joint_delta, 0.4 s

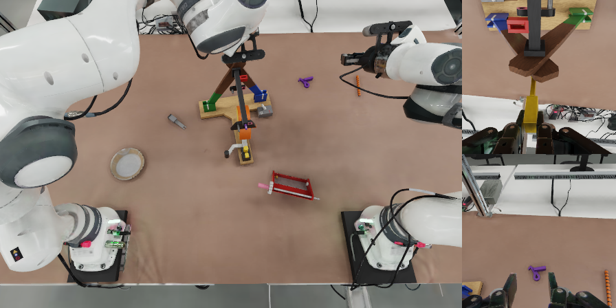R joints 9 -18 -5 -151 -73 183 71, 525 -379 320, 72 13 -68, 16 -99 -2, 38. L joints -60 23 11 -85 28 124 108, 563 13 361, 54 7 -84, -17 98 -3, 14. Camera -53 19 934, 35 1 -94, 0 -100 -1

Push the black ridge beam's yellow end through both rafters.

R500500500500500500500501 L501496500492502503500486
